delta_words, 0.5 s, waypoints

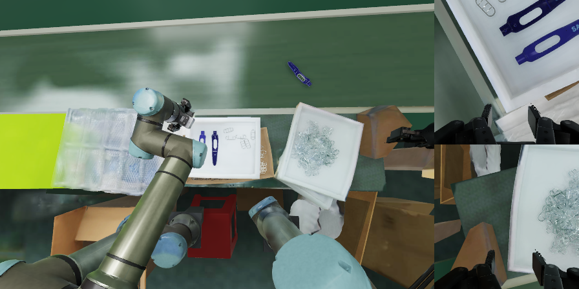R 540 630 82, 0 100 0, -96 0 27, 50. L -207 744 211, 7 99 12, -49 14 -86, 49. Camera 894, -9 99 13, 100 9 0

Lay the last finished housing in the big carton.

R right 0 tipaway 0 close 1 L right 173 down 9 away 88 tipaway 4 cw 9 open 1
